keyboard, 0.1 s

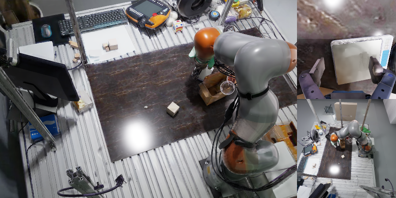R 398 1314 842, 12 98 14, 51 -18 84, 76. Camera 1349, 6 89 44, 100 -7 0

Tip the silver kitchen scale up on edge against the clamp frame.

> d1 w1 x1
